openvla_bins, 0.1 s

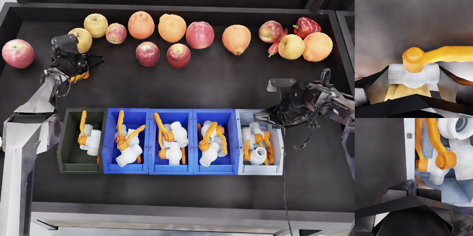R 279 20 869, 0 33 94, -100 0 0, 3. L -319 -179 1036, -11 -11 99, -97 23 -8, 70. Camera 845, 1 -48 -88

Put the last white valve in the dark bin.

128 128 128 128 128 128 0 128 122 120 131 128 129 160
